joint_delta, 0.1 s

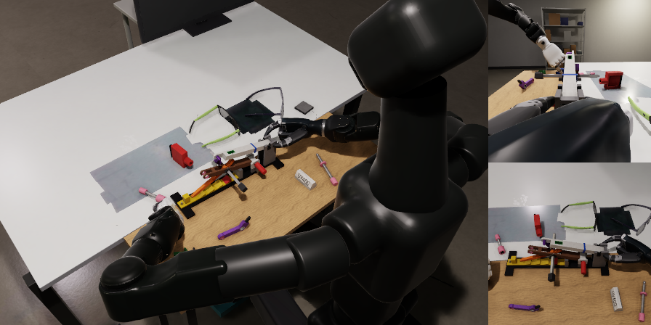R joints -44 -43 67 11 51 -7 -7, 480 -80 82, 0 100 1, 100 0 0, 36, tips -31 81 170, -32 138 177, -33 99 117, -52 101 114, -69 103 109. L joints -54 68 -79 -11 67 -8 -20, 435 331 13, 43 43 -80, 40 -88 -26, 44, tips -8 81 174, -7 142 186, 6 98 122, 25 101 123, 44 103 122. Camera -267 552 1054, 55 -39 -74, -58 -81 0

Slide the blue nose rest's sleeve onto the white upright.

R500500500500500500500464t500500500i500500500m500500500 L499497498500503504503506t500500500i500500500
